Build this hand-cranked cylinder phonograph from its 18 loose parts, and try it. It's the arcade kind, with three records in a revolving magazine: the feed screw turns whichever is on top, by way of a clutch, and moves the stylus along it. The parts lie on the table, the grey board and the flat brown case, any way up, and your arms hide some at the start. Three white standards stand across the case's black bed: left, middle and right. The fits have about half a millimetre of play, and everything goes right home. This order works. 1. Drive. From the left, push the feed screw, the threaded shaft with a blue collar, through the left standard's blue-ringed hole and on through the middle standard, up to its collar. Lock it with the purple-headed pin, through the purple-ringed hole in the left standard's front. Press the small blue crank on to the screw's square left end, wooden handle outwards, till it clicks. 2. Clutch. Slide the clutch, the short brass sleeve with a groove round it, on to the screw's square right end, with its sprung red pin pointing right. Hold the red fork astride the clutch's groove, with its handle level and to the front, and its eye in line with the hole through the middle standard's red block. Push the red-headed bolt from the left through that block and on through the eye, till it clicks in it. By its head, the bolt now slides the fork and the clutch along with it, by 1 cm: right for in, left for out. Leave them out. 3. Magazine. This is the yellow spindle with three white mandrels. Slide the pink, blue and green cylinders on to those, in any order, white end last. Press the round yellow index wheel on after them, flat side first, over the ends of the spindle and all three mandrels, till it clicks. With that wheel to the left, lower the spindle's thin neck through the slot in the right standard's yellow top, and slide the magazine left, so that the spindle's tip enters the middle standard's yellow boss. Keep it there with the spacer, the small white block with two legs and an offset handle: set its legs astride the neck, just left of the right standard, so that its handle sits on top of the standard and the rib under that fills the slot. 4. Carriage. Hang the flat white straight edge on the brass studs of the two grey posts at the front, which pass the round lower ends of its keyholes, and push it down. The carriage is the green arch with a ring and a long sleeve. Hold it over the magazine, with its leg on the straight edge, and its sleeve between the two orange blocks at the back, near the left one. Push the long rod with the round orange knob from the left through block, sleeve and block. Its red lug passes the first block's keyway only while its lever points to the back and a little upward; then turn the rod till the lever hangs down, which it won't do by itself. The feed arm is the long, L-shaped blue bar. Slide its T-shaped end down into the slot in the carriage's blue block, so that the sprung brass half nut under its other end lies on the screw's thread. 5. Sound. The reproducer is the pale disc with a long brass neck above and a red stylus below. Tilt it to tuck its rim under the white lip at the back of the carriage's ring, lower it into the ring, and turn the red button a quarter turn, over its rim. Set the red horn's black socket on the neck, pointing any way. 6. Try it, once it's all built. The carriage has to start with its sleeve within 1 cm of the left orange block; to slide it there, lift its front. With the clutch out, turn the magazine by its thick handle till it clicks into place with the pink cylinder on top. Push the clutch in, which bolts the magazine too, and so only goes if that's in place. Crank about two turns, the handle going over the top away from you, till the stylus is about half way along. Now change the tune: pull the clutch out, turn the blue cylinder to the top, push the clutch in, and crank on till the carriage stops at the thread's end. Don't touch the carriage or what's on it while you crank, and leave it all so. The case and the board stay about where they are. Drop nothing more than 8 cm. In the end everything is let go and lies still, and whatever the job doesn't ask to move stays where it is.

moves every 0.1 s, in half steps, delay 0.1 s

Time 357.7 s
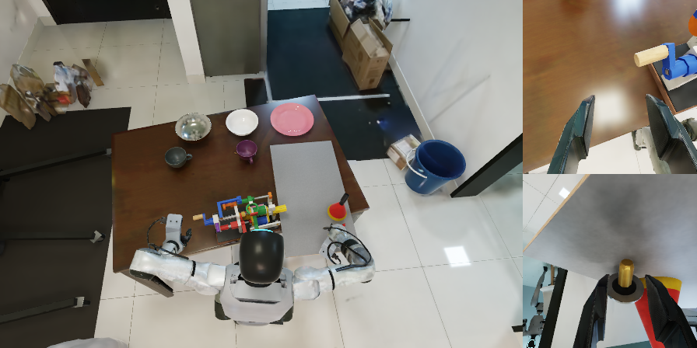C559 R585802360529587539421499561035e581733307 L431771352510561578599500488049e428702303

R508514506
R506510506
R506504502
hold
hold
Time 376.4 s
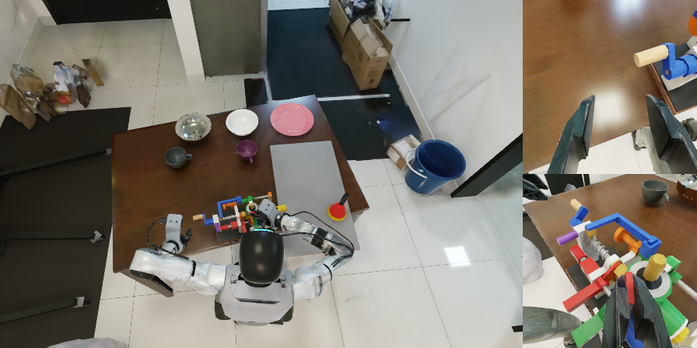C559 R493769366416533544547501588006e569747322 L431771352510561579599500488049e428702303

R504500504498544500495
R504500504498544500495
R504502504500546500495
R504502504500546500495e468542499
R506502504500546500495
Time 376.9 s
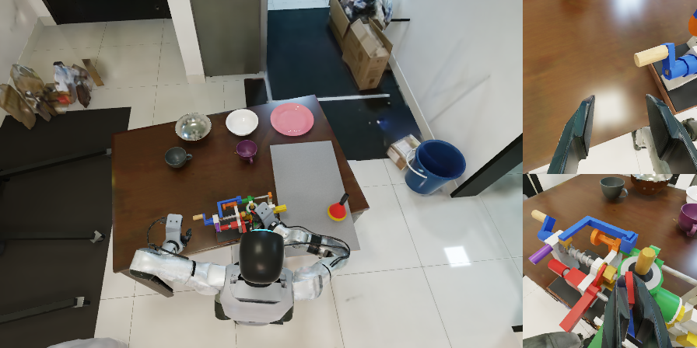C559 R494769368436533570574501567006e566752321 L431771352510561579599500488049e428702303

R508502504500544498495
R508502504500544498495
R508502502500542500495
R508502502500540500495
R506502502502534498495
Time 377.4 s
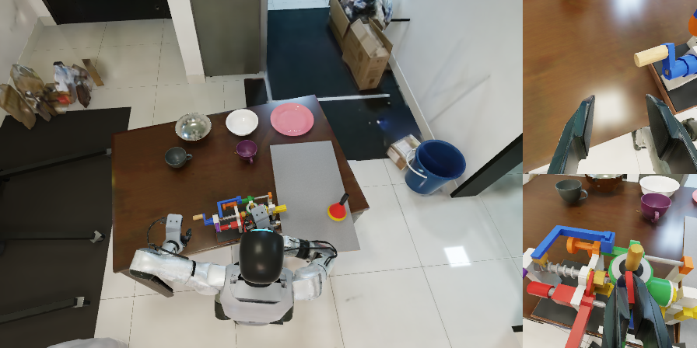C559 R495768368463533587592501539006e556761322 L431771352510561579599500488049e428702303

R506502500502530498495
R504502500502522498495
R504502500502518498495
R502502500502510500495e481516487
Re489514486
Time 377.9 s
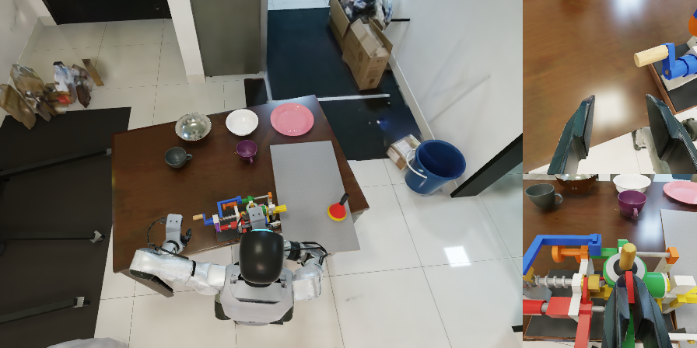C559 R496768369480533592598501521006e549764323 L431771352510561579599500488049e428702303

hold
hold
hold
hold
hold
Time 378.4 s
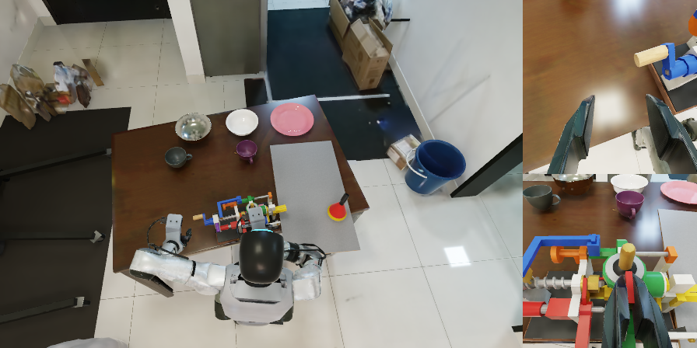C559 R496769369481533593598501520006e548766321 L431771352510561579599500488049e428702303

R500500500500500500518
R500500500500500500518
R498500498500500500513
R498500496
R498500496
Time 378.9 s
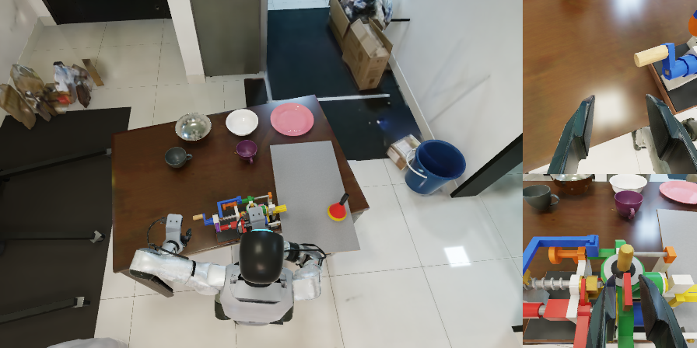C559 R496769369482533593598501519022e548766321 L431771352510561579599500488049e428702303

hold
hold
hold
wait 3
R498482506
R497464514
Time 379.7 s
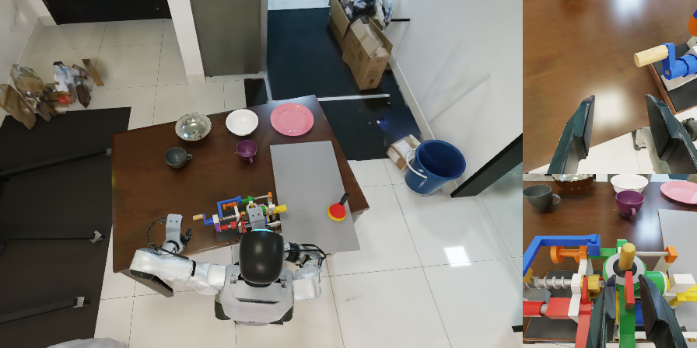C559 R496768369481533593598501519022e548765322 L431771352510561579599500488049e428702303

R512446534506504502519
R528442549514510503519
R553440566532516503510e522490503
R572436577544520502500e534494492
R586422576560520493500
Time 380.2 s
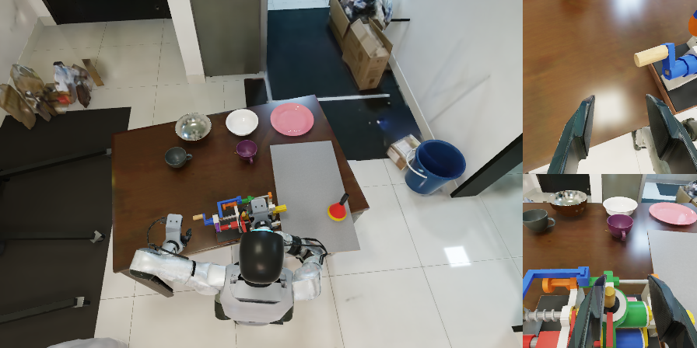C559 R501758377486521597599500515040e549762325 L431771352510561579599500488049e428702303

R585412568565516485500
R572408547567506475500
R557408531565500469500
R539416516560494459500
R526422507556492453500
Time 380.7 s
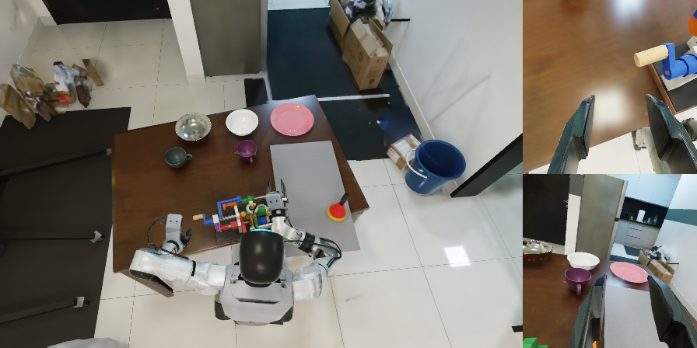C559 R517741389491478597598479504040e561757323 L431771352510561579599500488049e428702303

R514438497550492448500
R508448492544490444500
R499466488537490440500
R497476488533490438500
R493494488527492435500
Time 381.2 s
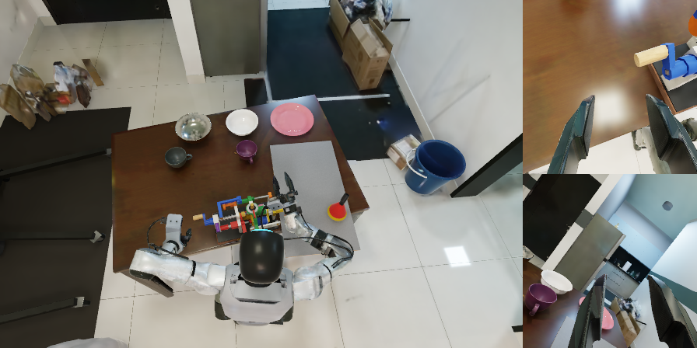C559 R519732388468456584580440499040e570748320 L431771352510561579599500488049e428702303

R494504490523492433500
R498520492519494431500
R502530496515496431500e519474483
R510540500511498429500e517476481
R516542501511500429500
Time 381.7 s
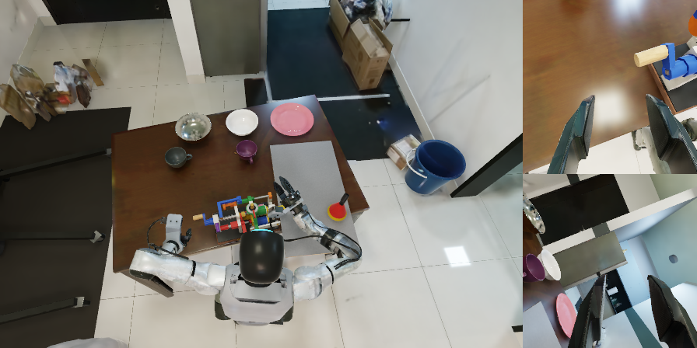C559 R517736385444467576545411494040e575741318 L431771352510561579599500488049e428702303

R528550505507502430500
R532556507505504430500
R544560510501506430500
R554562510499508428500
R569562511497512428500
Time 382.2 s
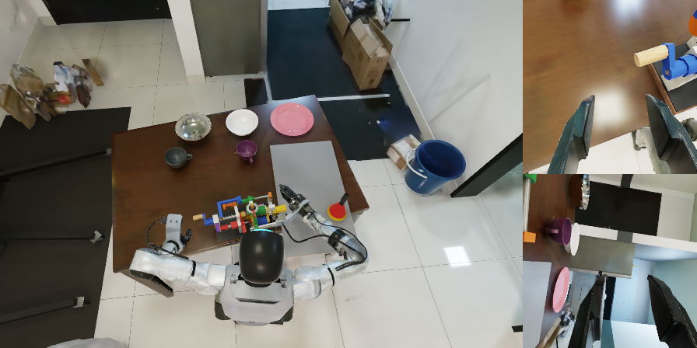C559 R522751384433503574487401492040e578735314 L431771352510561579599500488049e428702303

R579562510497514430500
R591556512497516430500
R599552512495516430500
R609546509495518430500
R616542507493520430500
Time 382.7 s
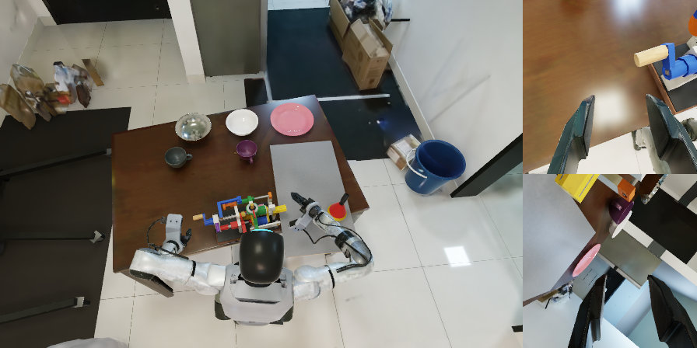C559 R536765384447537576442419498040e580731310 L431771352510561579599500488049e428702303

R628532502493524432500
R634522500493524432500
R640512496493526432500
R642502494493526432500
R632492490495526440500
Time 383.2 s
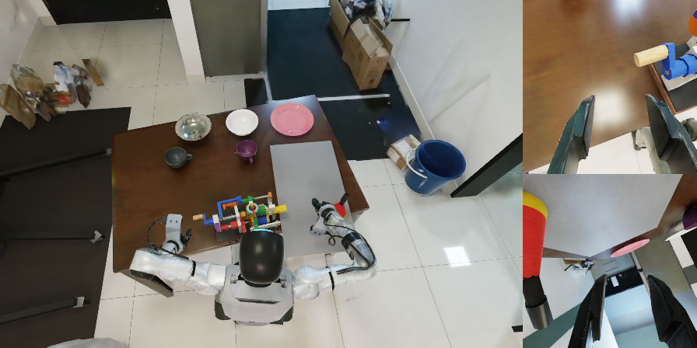C559 R563775382487563577408464514040e581727307 L431771352510561579599500488049e428702303

R622486488496524448500
R600480489498520460500
R584478492498518466500
R554480498501514480500
R534482500504510490500
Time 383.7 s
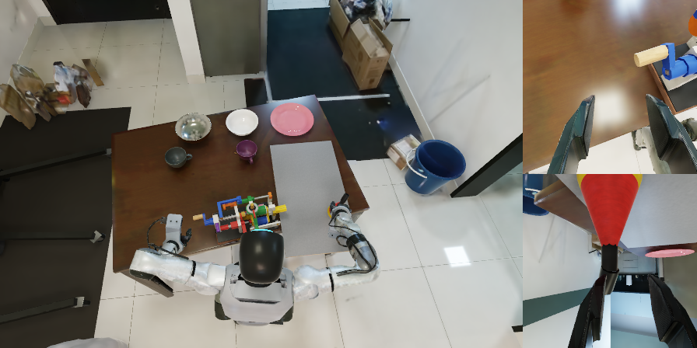C559 R582775379516566573403496525040e581725304 L431771352510561579599500488049e428702303

R524484503504508496500
R520484505504506498500
R518484505504506500500
R518484505506506500500
R514486503504504500500
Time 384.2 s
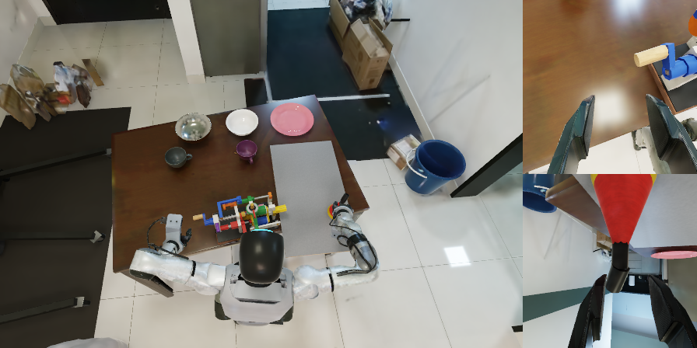C559 R584774379520566572404499527040e581725304 L431771352510561579599500488049e428702303

R508488504
R504494502
hold
hold
hold
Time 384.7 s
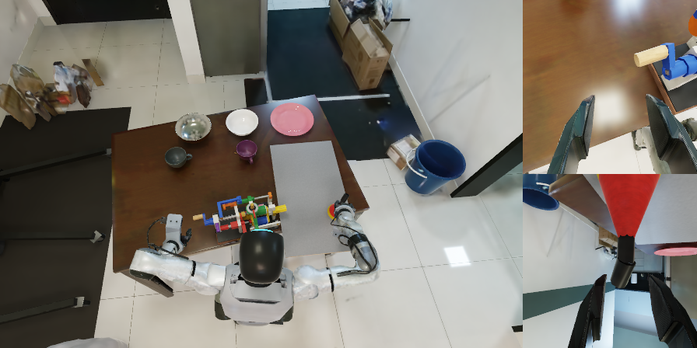C559 R586773379521565573404499529040e581725304 L431771352510561579599500488049e428702303

hold
R502512508
R505522518
R509530522
R511530516
R513526511496500498500
R508522510
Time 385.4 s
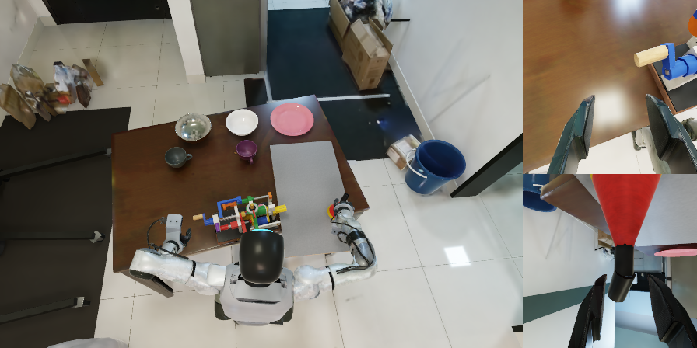C559 R586777383520565574404497529040e580727308 L431771352510561579599500488049e428702303

R506522508
R506518506
R506520506
R506520506
R504516504
